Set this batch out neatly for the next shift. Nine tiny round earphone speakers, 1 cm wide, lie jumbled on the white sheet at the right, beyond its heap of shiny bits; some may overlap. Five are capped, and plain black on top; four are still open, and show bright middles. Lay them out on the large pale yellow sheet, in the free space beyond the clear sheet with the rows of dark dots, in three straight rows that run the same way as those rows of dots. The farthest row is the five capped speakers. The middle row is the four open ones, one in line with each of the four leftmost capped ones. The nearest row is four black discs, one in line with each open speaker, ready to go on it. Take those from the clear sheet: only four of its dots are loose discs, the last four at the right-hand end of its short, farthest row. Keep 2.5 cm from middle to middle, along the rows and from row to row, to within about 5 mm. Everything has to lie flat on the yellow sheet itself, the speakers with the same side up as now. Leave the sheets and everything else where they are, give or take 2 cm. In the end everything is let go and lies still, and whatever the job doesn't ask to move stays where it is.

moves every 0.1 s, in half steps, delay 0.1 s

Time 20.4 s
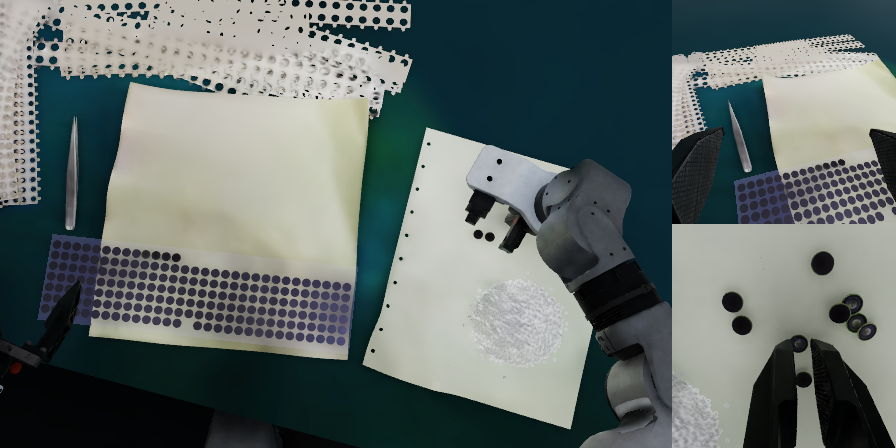C580 R551713291484598508550501587009e567658245 L434677273538530587592494461082e441681203

R500470500
R504472508
R503478512
R503484512
R503484514
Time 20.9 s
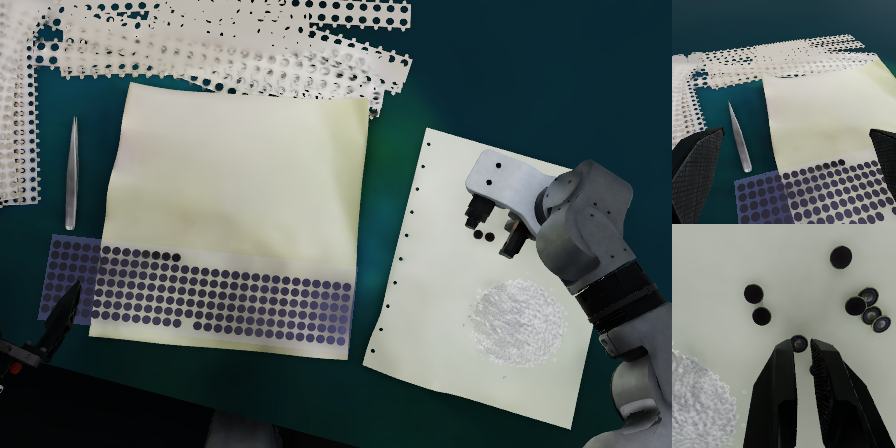C580 R551711289484599505550504587009e568657245 L434677273538530587592494461082e441681203

R503484514
R503484514
R503490510
R500492506
R500494504
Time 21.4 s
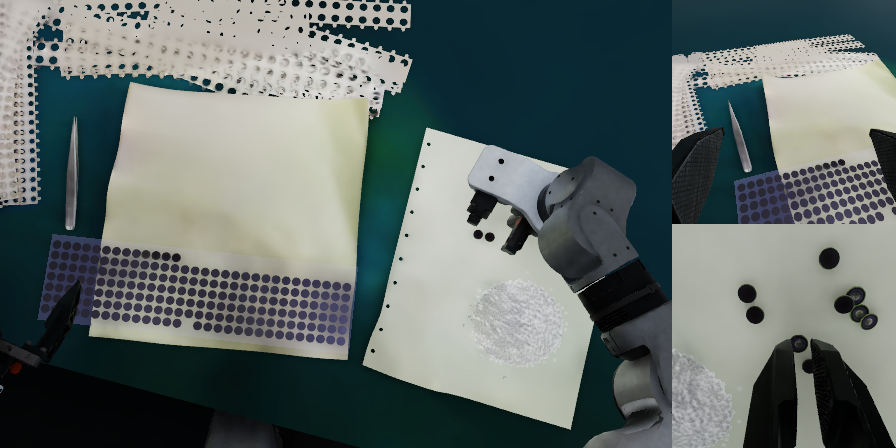C580 R551710290484599506550502587009e568656246 L434677273538530587592494461082e441681203

R500496504
hold
hold
hold
hold
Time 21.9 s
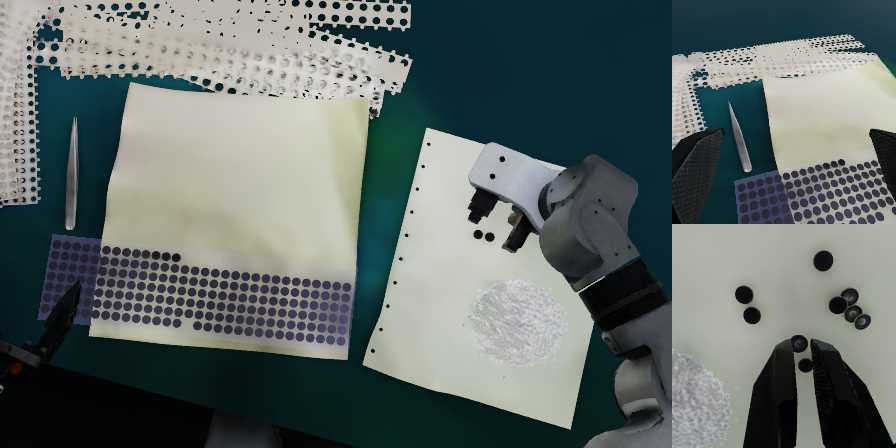C580 R551709290484598507550502587009e568656246 L434677273538530587592494461082e441681203

R486494499
R472486500
R436484500502498504500
R410488499502498508500
R384492499505498510500
R370490502507500510500
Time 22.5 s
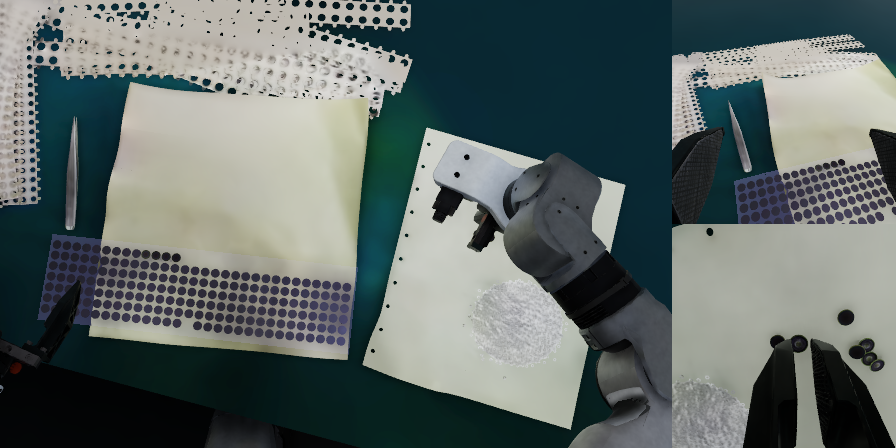C580 R539707291480598508549502587009e563657249 L434677273538530587592494461082e441681203

R356494501507498510500
R352496505509500510500
R348500505509500510500
R352500509509502510500
R362504510508502508500
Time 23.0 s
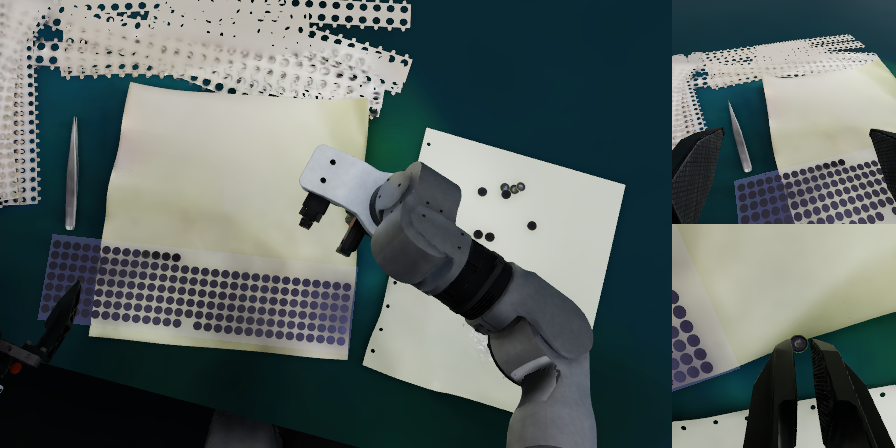C580 R503706290469594512545504589009e542663255 L434677273538530587592494461082e441681203

R368508510508502508500
R386512511508502506500
R400514510508500506500
R430518510506500502500
R450522505506500502500
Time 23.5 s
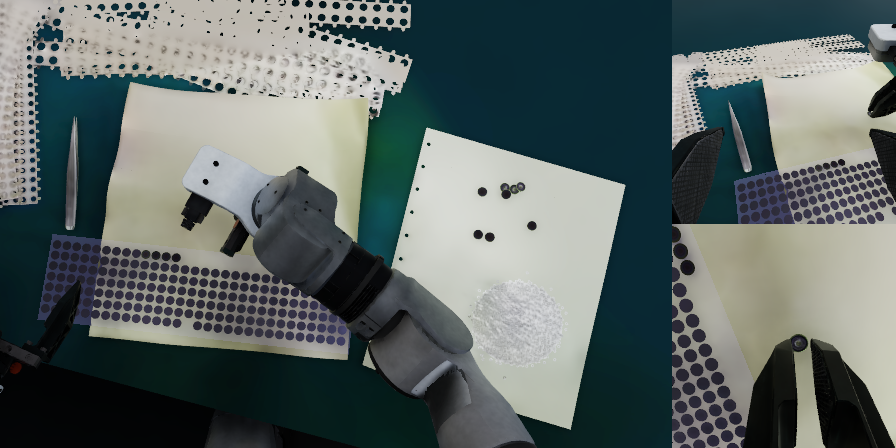C580 R474707291462591515546504589009e519661254 L434677273538530587592494461082e441681203

R478524503
R488520501
R492510500504496498500
R496506496502496498500
R494498498504494498500
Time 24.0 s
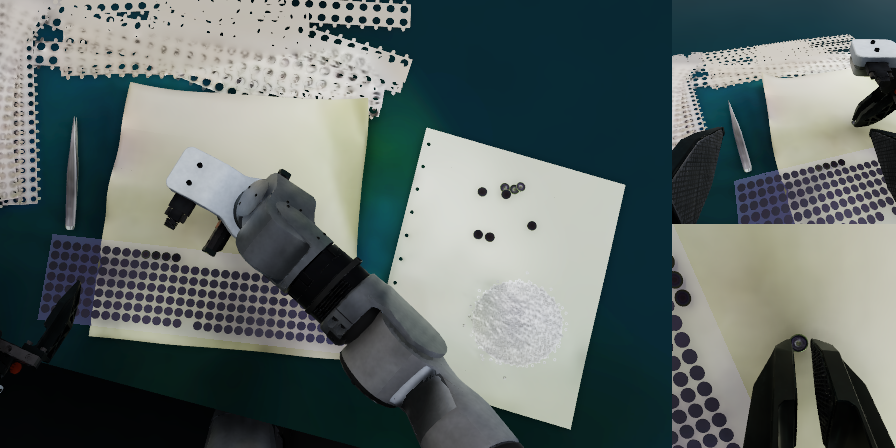C580 R471711292462591517548504588009e514659252 L434677273538530587592494461082e441681203

R492496498504494498500
R494498498504494498500
R494498498504494498500
R492498496504494500500
hold
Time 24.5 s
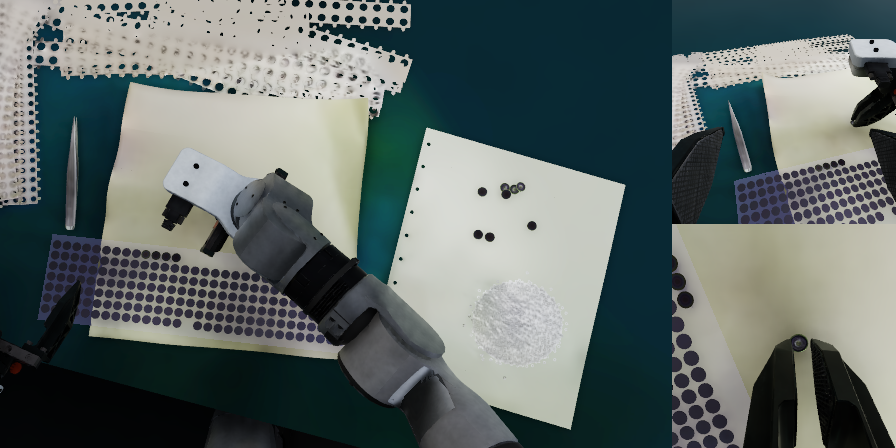C580 R470711292462591517546503589009e513658252 L434677273538530587592494461082e441681203

hold
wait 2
R500506498
R498510498
R498510498
R498508500
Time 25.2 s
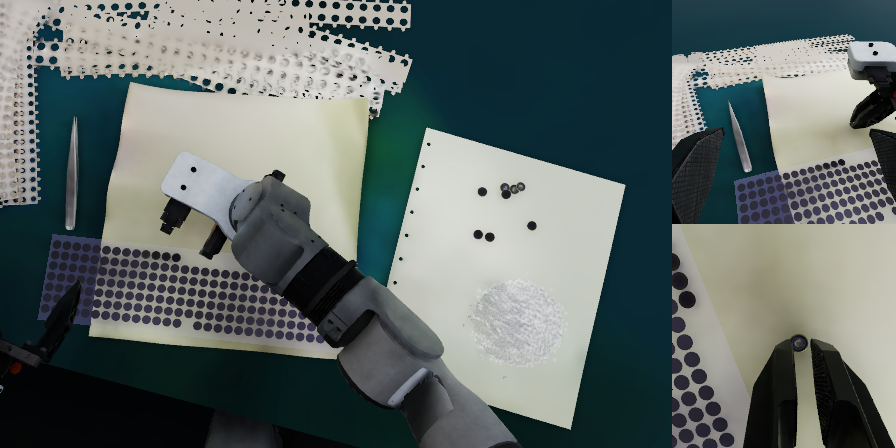C580 R470712292462591517545502589009e513659252 L434677273538530587592494461082e441681203

R498502502500502500510
R498502500500502500510
R496498502500500500507
R496496502
hold
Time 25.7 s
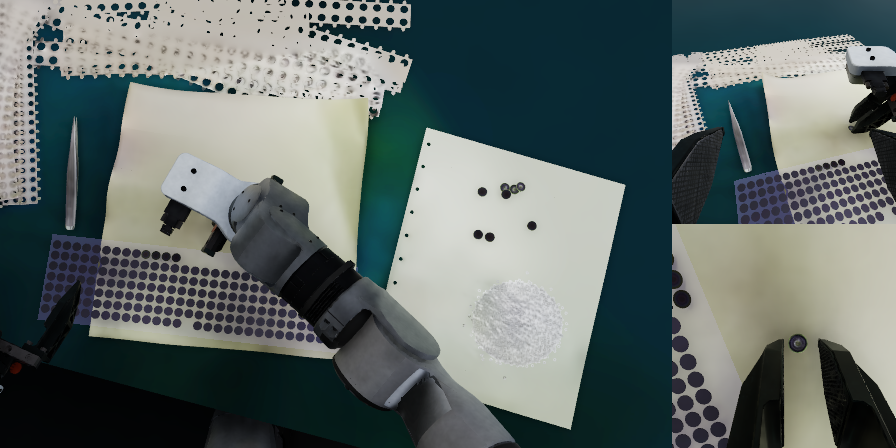C580 R470713292463591517545501589018e512658252 L434677273538530587592494461082e441681203

hold
R498492500
R498484500
R514478501
R536476502498502496500
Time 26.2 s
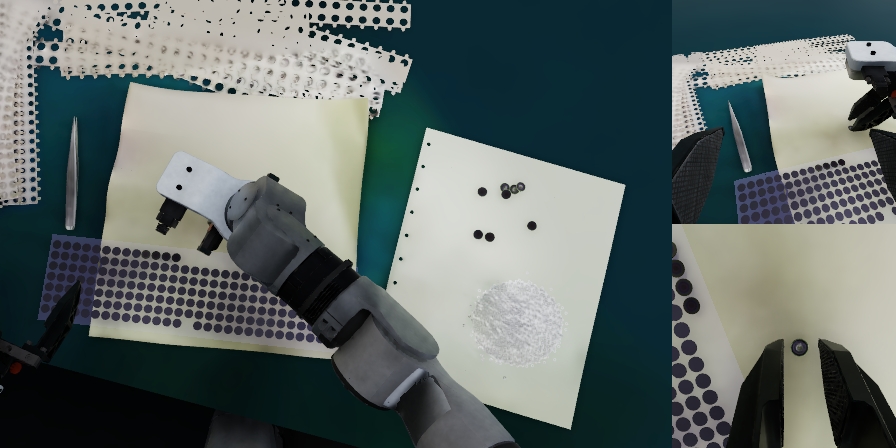C580 R469711292462591517545502589018e513658252 L434677273538530587592494461082e441681203

R572476506498502492500
R597476508497500490500
R627484510495500486500
R639486506493500486500
R651492505491500487500
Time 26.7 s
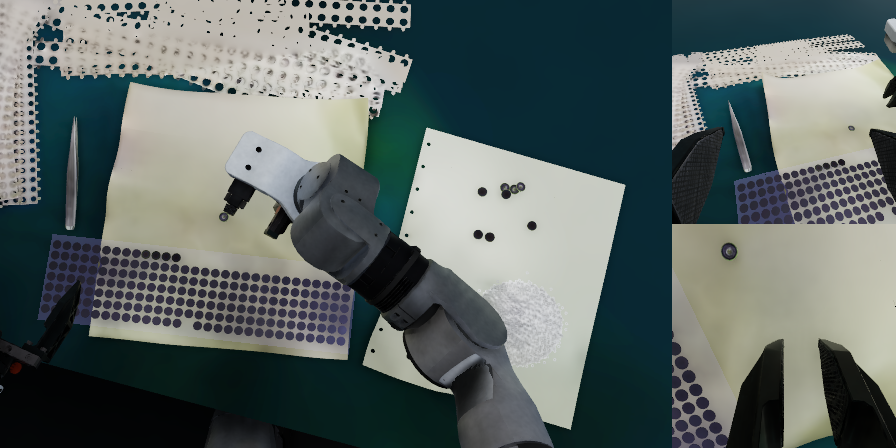C580 R491707295469594516548501588018e529662256 L434677273538530587592494461082e441681203

R652496503489500487500
R653498507489500487500
R649502507489500489500
R631508508490500493500
R619510509492502494500
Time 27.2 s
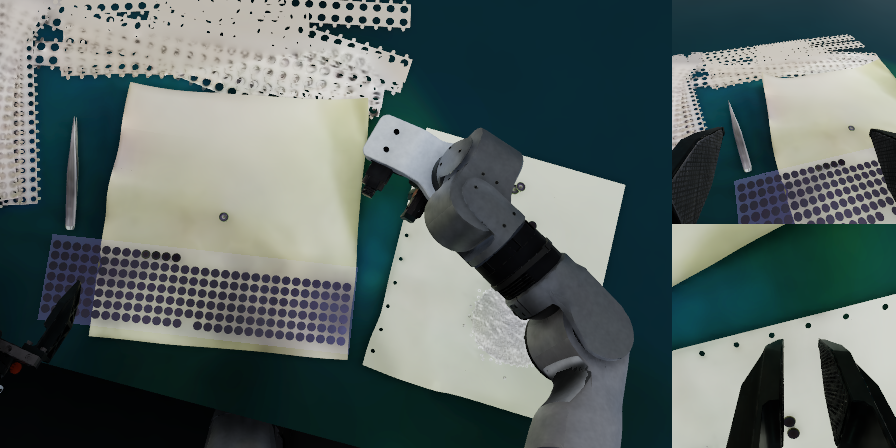C580 R527706298481598511549500587018e552659256 L434677273538530587592494461082e441681203

R587518509494502496500
R567522508
R536522506
R522518505
R510508505
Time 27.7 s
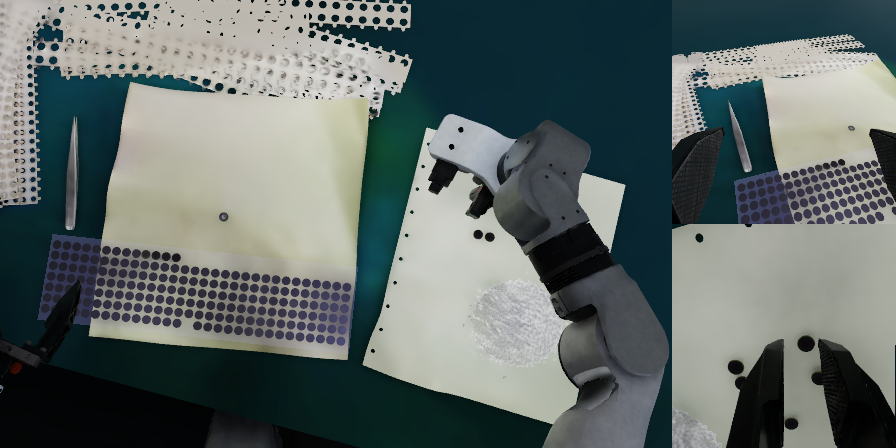C580 R542711298484598506548503588018e558658253 L434677273538530587592494461082e441681203

R506502506
R506498506
R506498506
R506498504
R506496506
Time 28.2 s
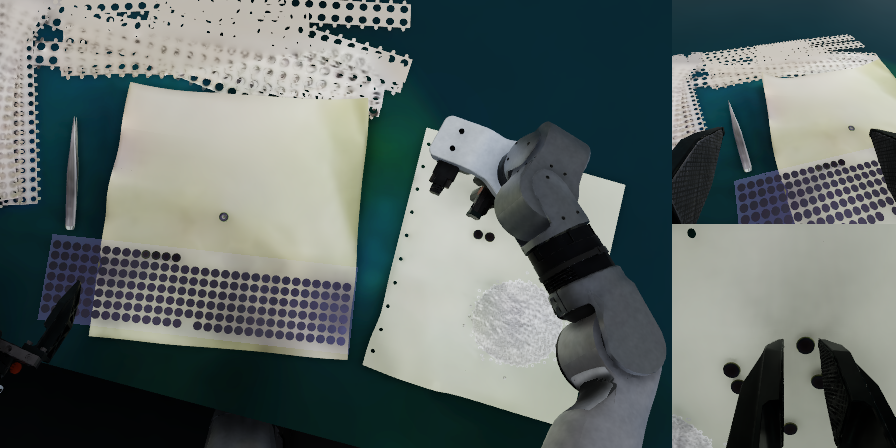C580 R542712298484598506548503588018e558658253 L434677273538530587592494461082e441681203

R506496504
R506498502
R504498502
hold
hold
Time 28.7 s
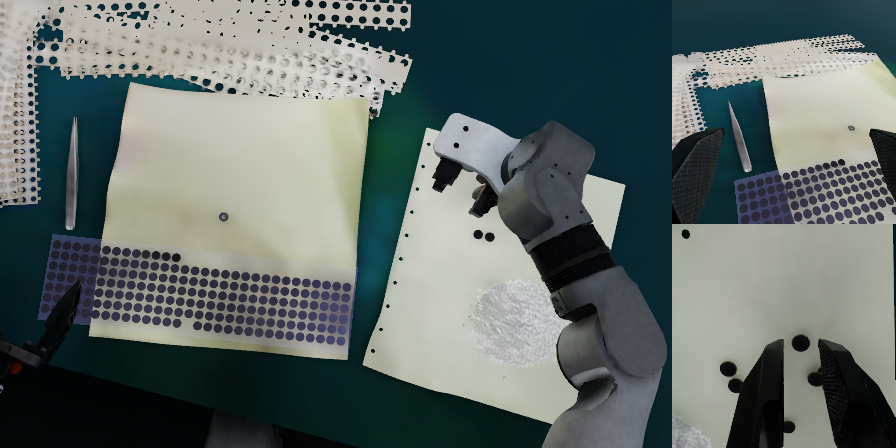C580 R543712299483598507550503587018e558658253 L434677273538530587592494461082e441681203

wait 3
R500504500
R502508498
R502510498
R498510498
R496506500
R496506500
R496504500
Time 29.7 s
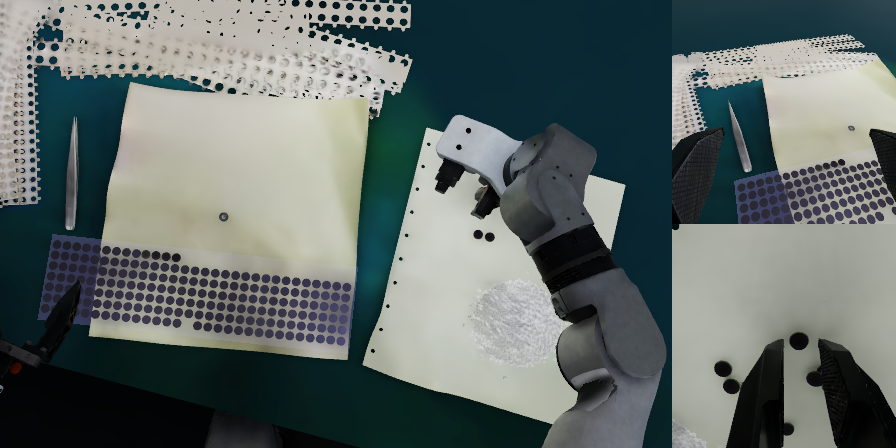C580 R544713299483598507550502586018e558659253 L434677273538530587592494461082e441681203

R496502500
R496502500500500498488
R496502500500500498488
R496502496498500498495
R496502496
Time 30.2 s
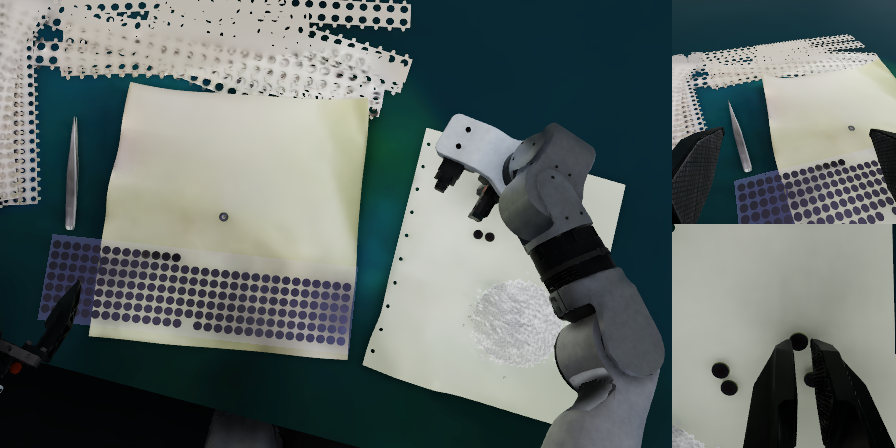C580 R544713299484598508551502586009e558659253 L434677273538530587592494461082e441681203

R496502498
R496502498
R498496498
R498490498
R498480498
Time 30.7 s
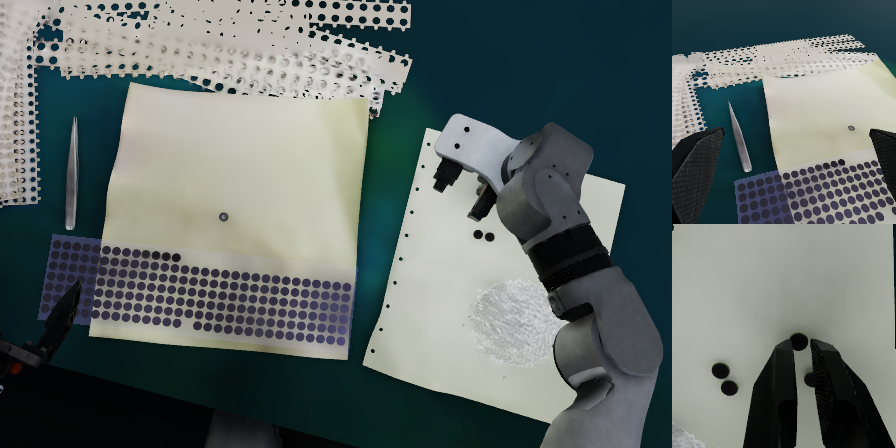C580 R543713299485599507550502586009e557659253 L434677273538530587592494461082e441681203

R502472502
R506476506
R504484506
R504490506
R506492506
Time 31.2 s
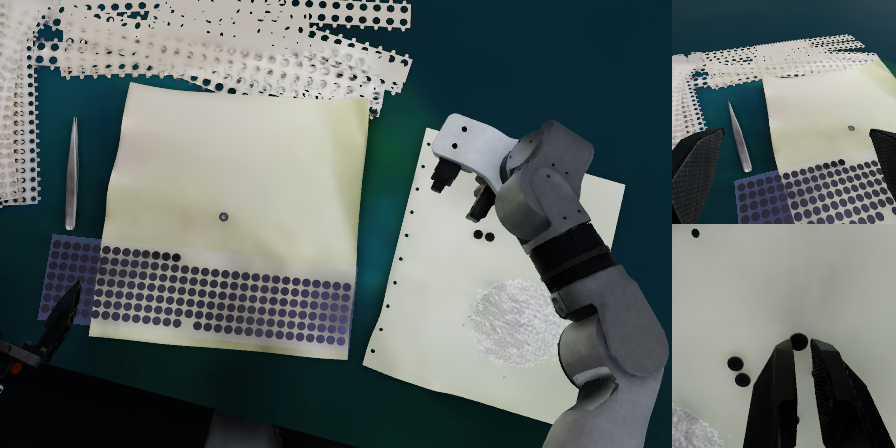C580 R542711298484599505550503587009e558658253 L434677273538530587592494461082e441681203

R506492506
R506492506
R504494506
R504496504
R502496504
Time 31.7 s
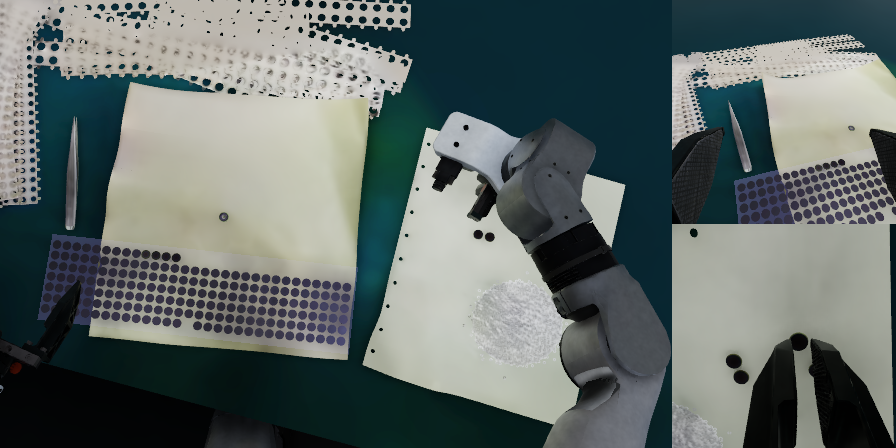C580 R543710298484599506550503587009e558657253 L434677273538530587592494461082e441681203

R502498502
hold
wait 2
R484492499502500502500
R468482500502500504500
R430480498505498510500
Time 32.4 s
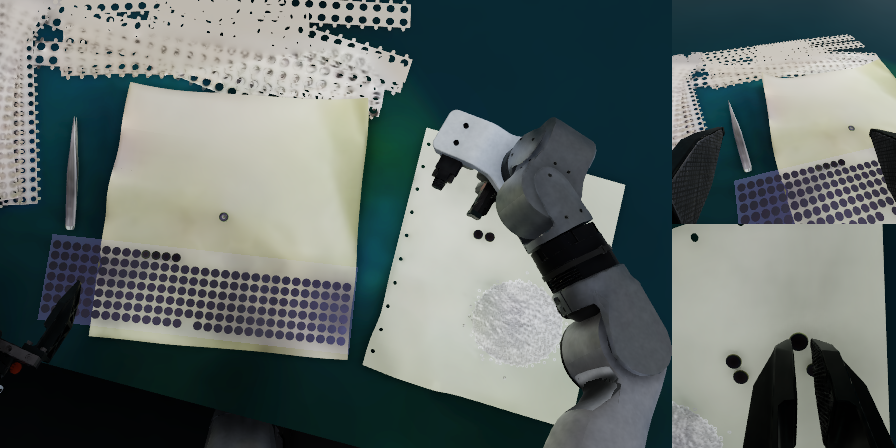C580 R542709299484598507550502586009e557657254 L434677273538530587592494461082e441681203

R400484498507498514500
R368490496509496517500
R354492499509498517500
R342494499511498519500
R340498500511500519500
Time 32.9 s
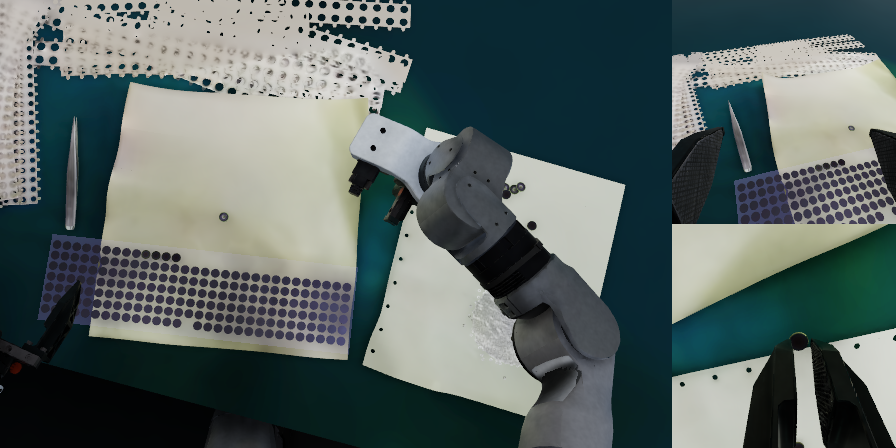C580 R515706298472595512547503588009e547661256 L434677273538530587592494461082e441681203

R344502499511500517500
R350504501511500515500
R368512502511500515500
R384518503509500513500
R418522505509500510500
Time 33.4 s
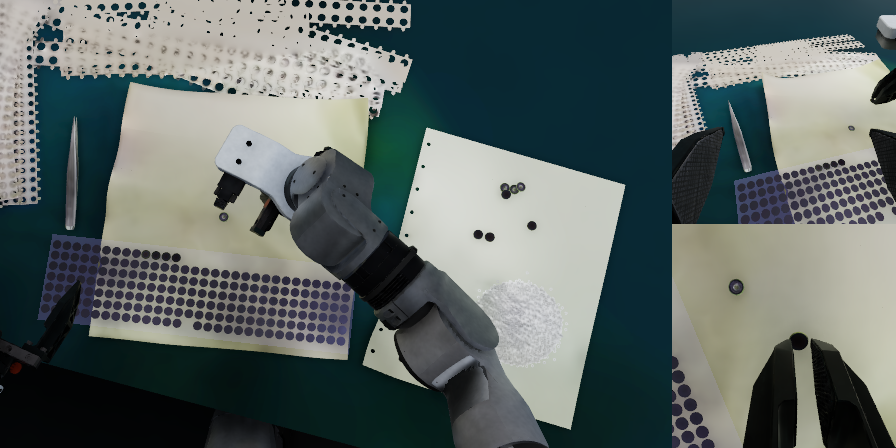C580 R481707297459589518546503589009e524662255 L434677273538530587592494461082e441681203

R438528500504498506500
R470528500
R484526493
R490516493
R488504493
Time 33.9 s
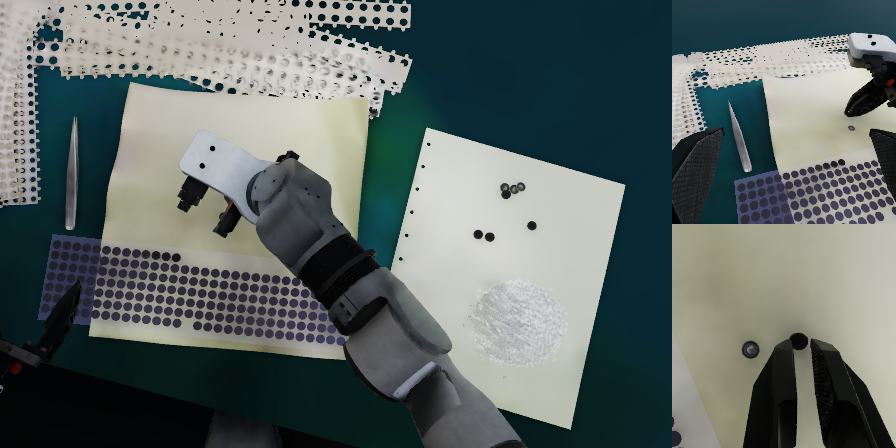C580 R472712298457588521547501588009e514658254 L434677273538530587592494461082e441681203

R488498493
R485498491
R487500491
R487500491
R490500493
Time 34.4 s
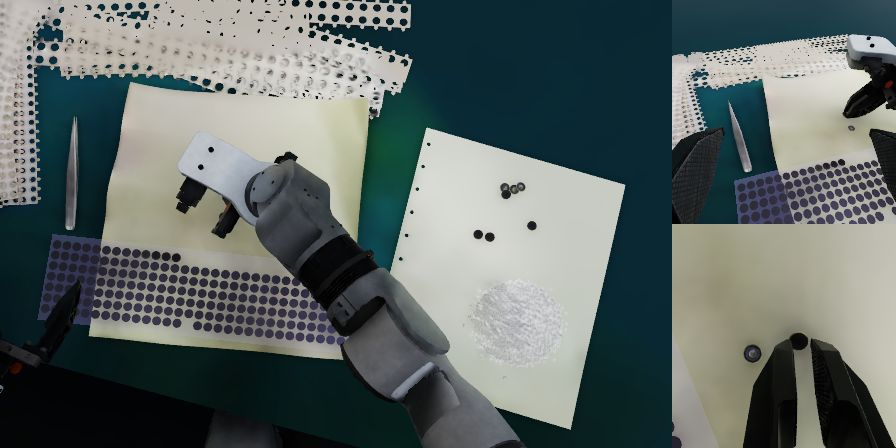C580 R471713298456587521546502589009e514657254 L434677273538530587592494461082e441681203

R496500496
hold
hold
hold
hold
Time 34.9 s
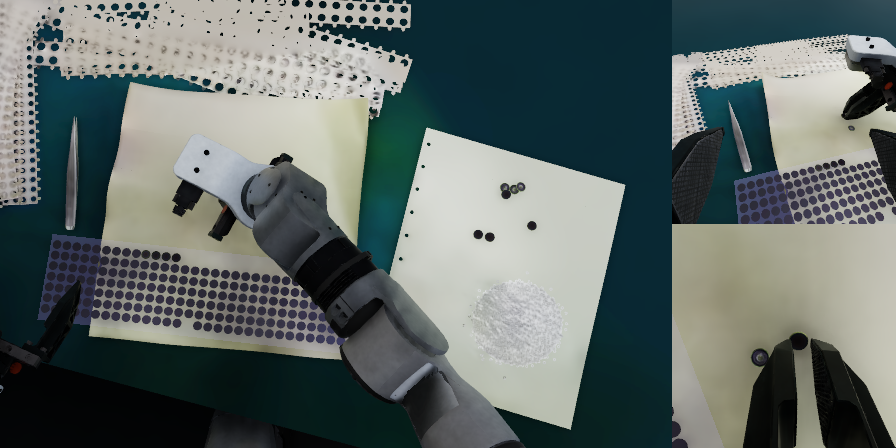C580 R471712298456587521545501589009e514657253 L434677273538530587592494461082e441681203

R500500500500500500510
R500500500500500500510
R500500500500500500506
hold
hold
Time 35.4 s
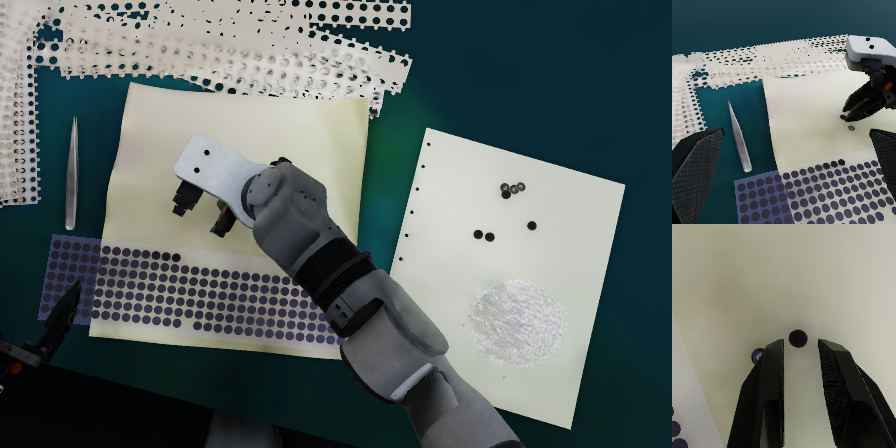C580 R471712298456587521545501589018e514658253 L434677273538530587592494461082e441681203

hold
R500494500
R500486500
R516478499
R536474498500502496500
R568472494497502490500
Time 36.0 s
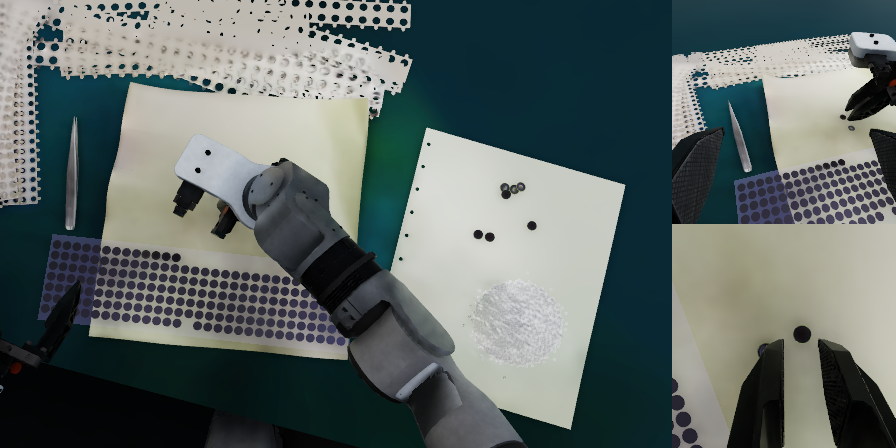C580 R472711297455587520546503589018e517660253 L434677273538530587592494461082e441681203

R589470489497500486500
R623478485495502482500
R637482476493500482500
R647486471493500480500
R648490467491500483500
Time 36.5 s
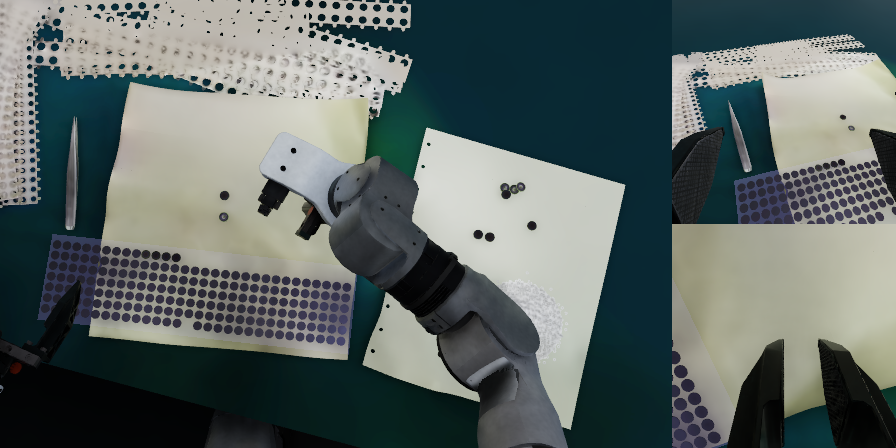C580 R499707294467593517548502588018e537665254 L434677273538530587592494461082e441681203

R644494467489500483500
R643496473489502485500
R623502479491502488500
R611506483493502490500
R580512491496500494500
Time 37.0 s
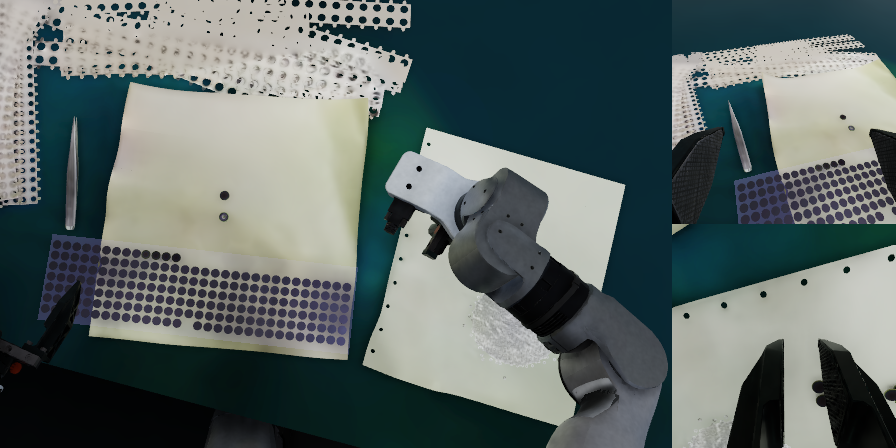C580 R532708288482598509550502587018e560662250 L434677273538530587592494461082e441681203

R560514498498502494500
R530516504
R521514509
R511508509
R509500510
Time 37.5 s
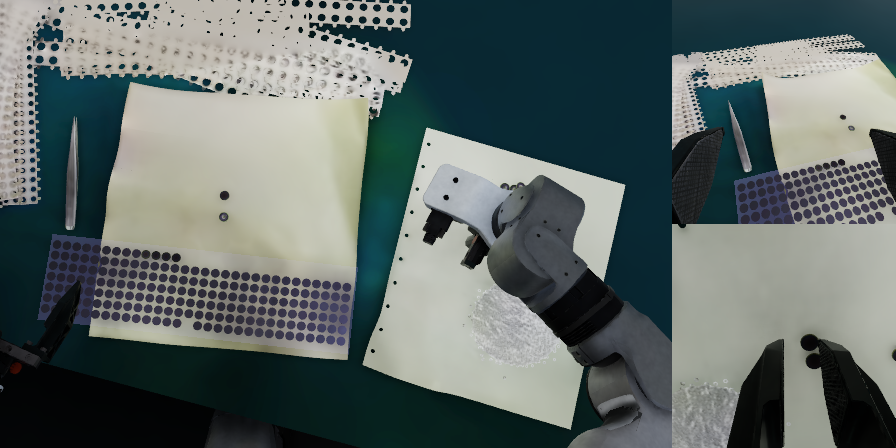C580 R540712285484599505548503587018e565661246 L434677273538530587592494461082e441681203

R509496510504504502500
R509496510504504502500
R511496511504506500500
R511494511504506500500
R509494510
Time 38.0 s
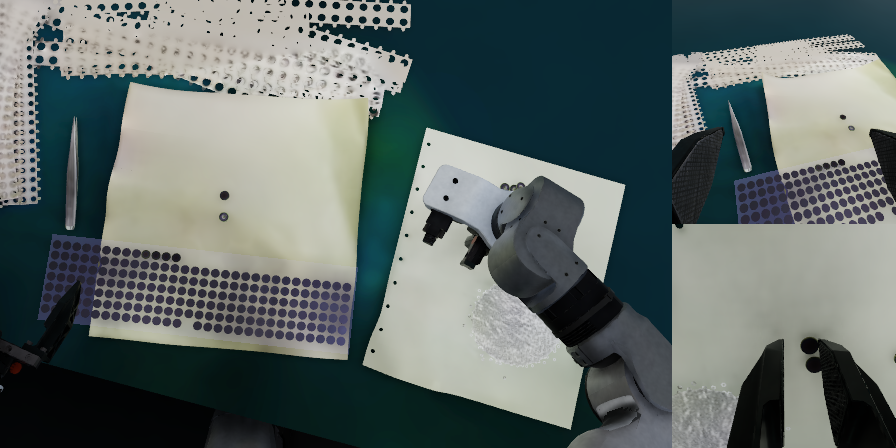C580 R540712286484599505549503587018e565662246 L434677273538530587592494461082e441681203

R506496508
R504498504
R502498504
hold
hold
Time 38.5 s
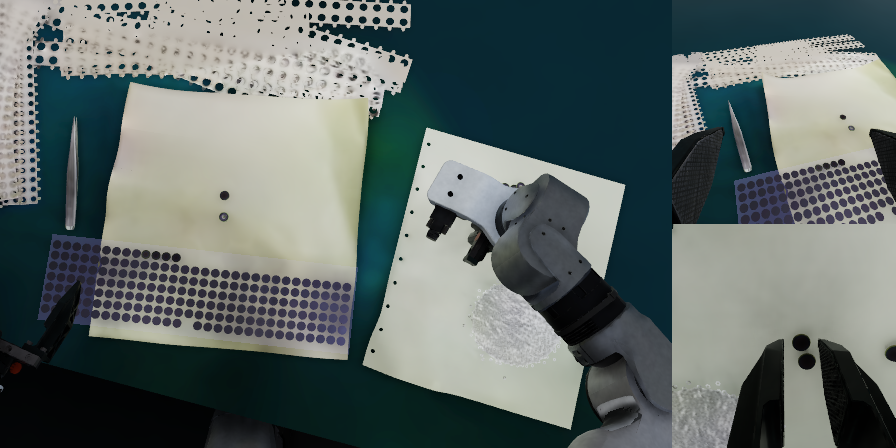C580 R541712286484598506550503587018e565662246 L434677273538530587592494461082e441681203

hold
R500502500
R500506500
R500508500
R498510498
R496508498
R498506498
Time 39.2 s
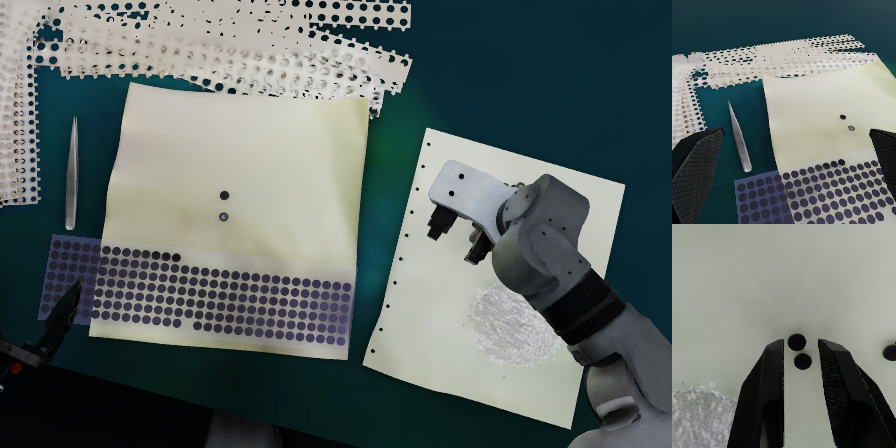C580 R542713287484599507550502586018e565662246 L434677273538530587592494461082e441681203

R498506496
R496506496
R496504496500500500488
R496502498500498500488
R498502496
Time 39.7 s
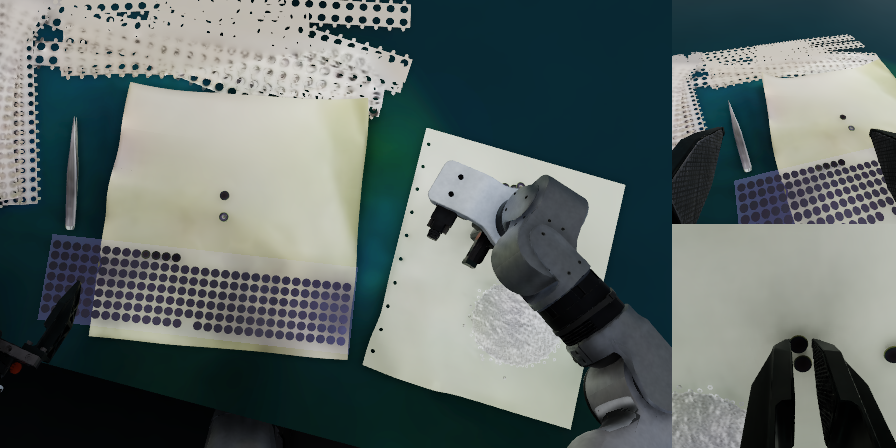C580 R542713287485599507550501586010e565662245 L434677273538530587592494461082e441681203

R498502498
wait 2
R498496498
R498490498
R500480498
R502472502
R502478504
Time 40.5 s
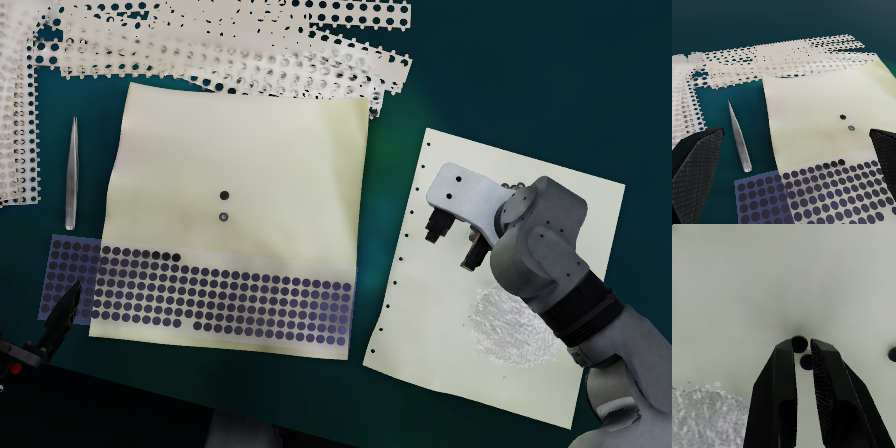C580 R541712286484599507550502587009e565662245 L434677273538530587592494461082e441681203

R500488502
R502494502
R502494504
R502494504
R502494504
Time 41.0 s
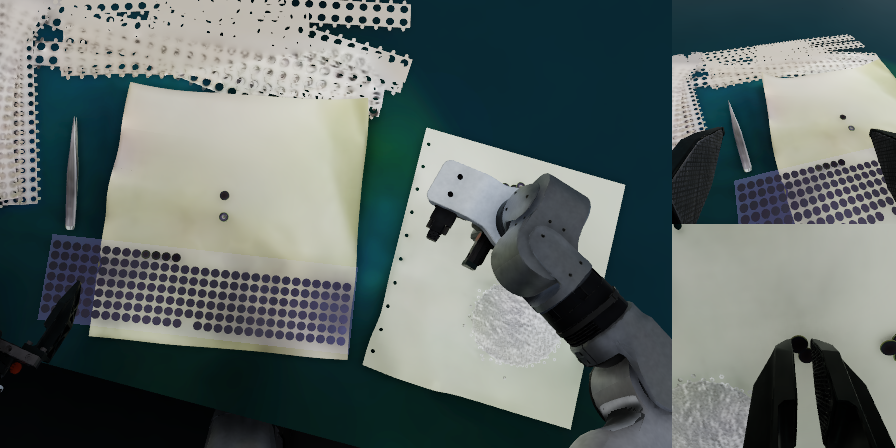C580 R541710286485599507549502587009e565661246 L434677273538530587592494461082e441681203

hold
hold
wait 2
R480490503500500502500
R462480506502500504500
R419480511505498510500
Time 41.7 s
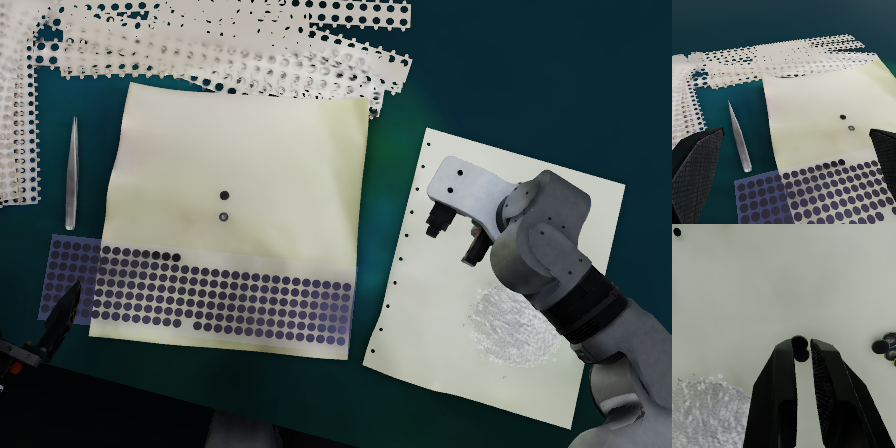C580 R540708287484598508550501587009e563661247 L434677273538530587592494461082e441681203

R385486513505498514500
R353494521507498516500
R349500529509500512500
R344506531511500511500
R348508533511502513500
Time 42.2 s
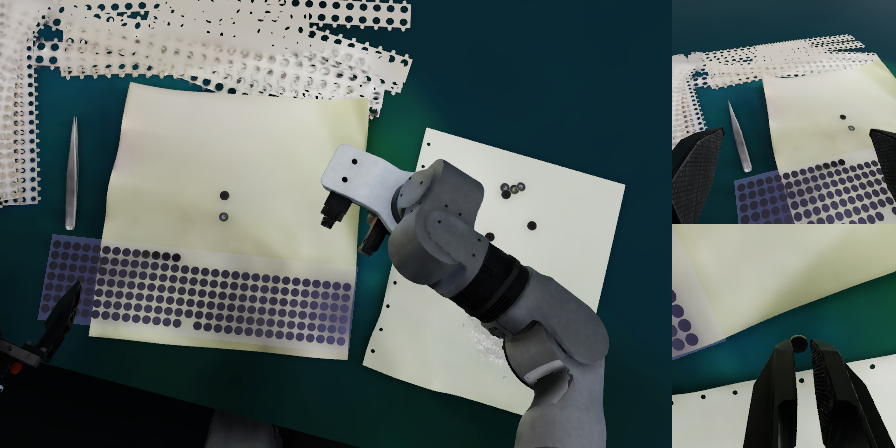C580 R508706291472595510546504589009e545663255 L434677273538530587592494461082e441681203

R358512533511502513500
R374516534511502511500
R409524527508502506500
R435532518506500504500
R471532512
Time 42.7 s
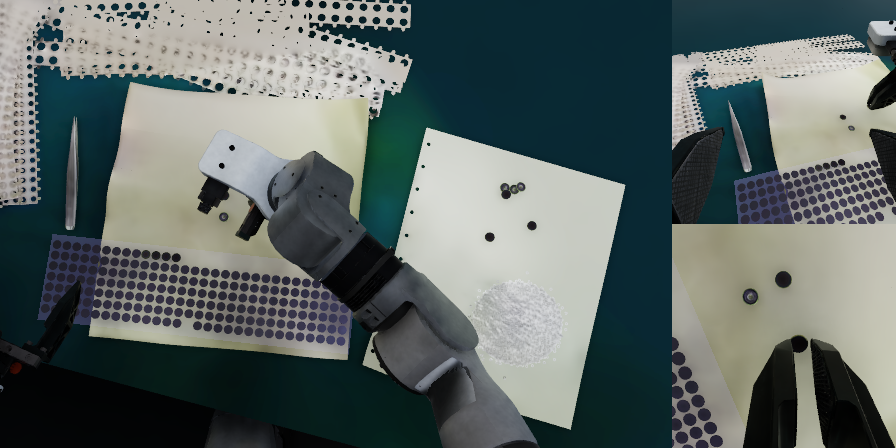C580 R479708296463591516546503589009e520661255 L434677273538530587592494461082e441681203

R486528501
R494516500
R490504499
R490500495
R490498495
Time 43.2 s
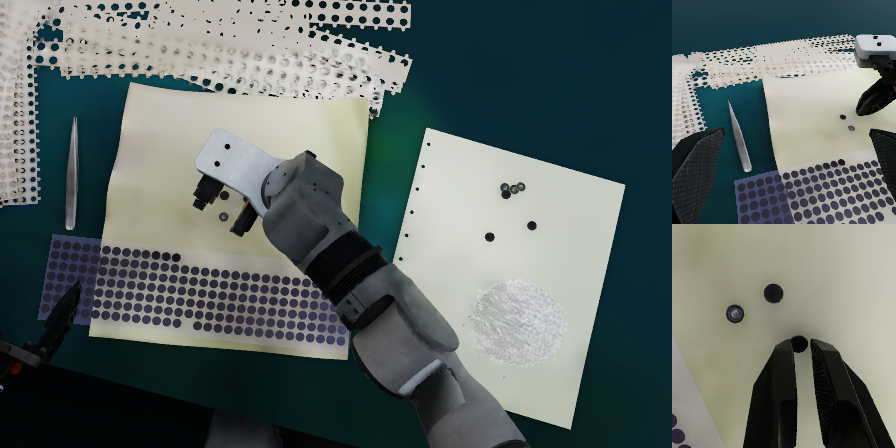C580 R478713298463591517547502588009e516658254 L434677273538530587592494461082e441681203

R490498495
R488500495
R492500496
hold
hold
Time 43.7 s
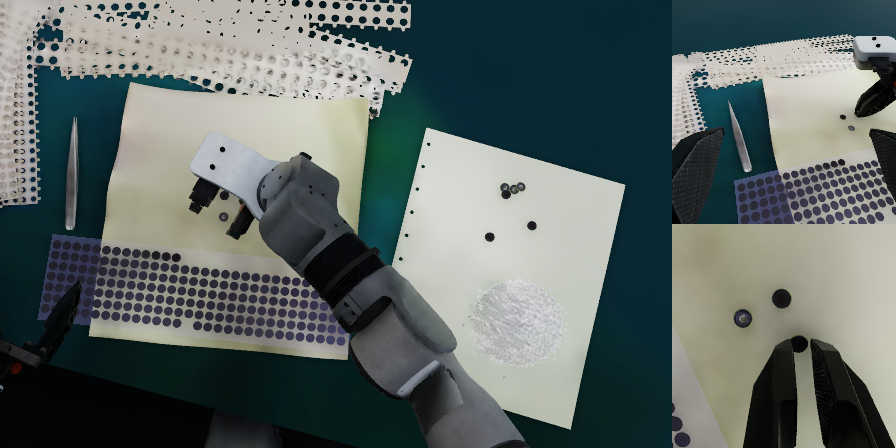C580 R477713297463591517546502589009e516658254 L434677273538530587592494461082e441681203

hold
R498498500500500500510
R498498500500500500510
R500498500500500500507
hold
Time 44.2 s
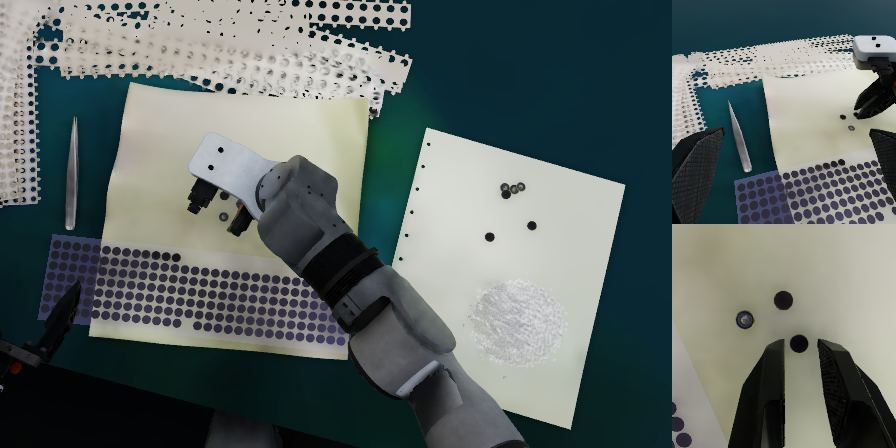C580 R476713297463591517546502589018e515658254 L434677273538530587592494461082e441681203

hold
R502504500
R502496500
R502488500
R514476499
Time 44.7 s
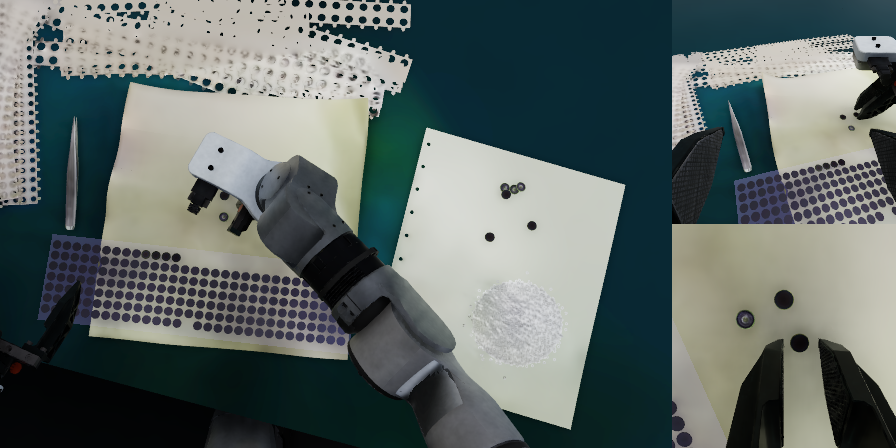C580 R476712297463591517545502589018e516658254 L434677273538530587592494461082e441681203

R534476496500500496500
R568476492500502492500
R587474487497500490500
R619480481497502488500
R629482472495500486500
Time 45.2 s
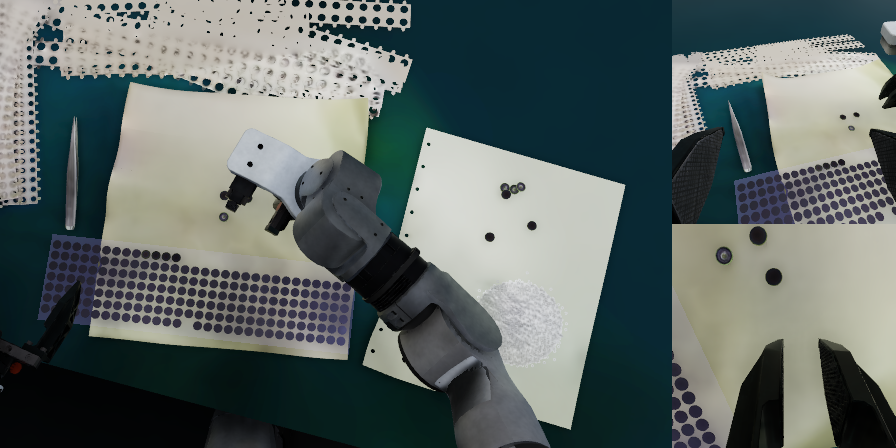C580 R490708296466593515547503588018e529663255 L434677273538530587592494461082e441681203

R638488470493500486500
R642490467491500487500
R640496468491500488500
R634498468491500490500
R617502475494500492500
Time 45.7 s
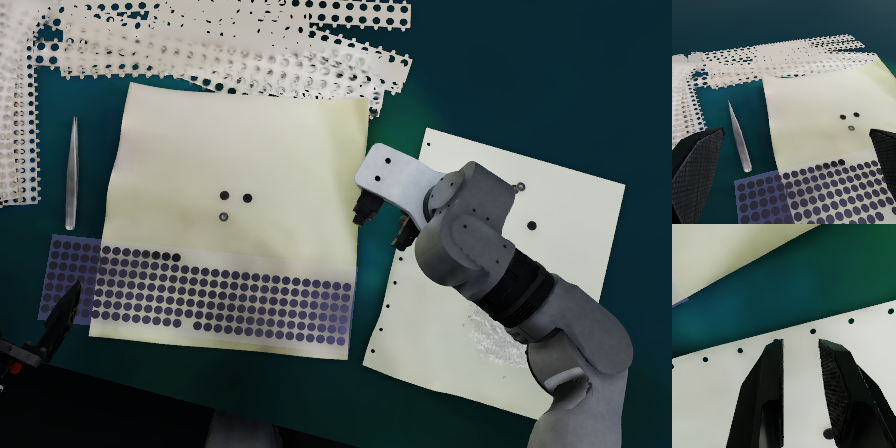C580 R525707290480597511550501587018e554663252 L434677273538530587592494461082e441681203

R605504482496500494500
R576508491498500498500
R556512499500502498500
R528514504
R518514507
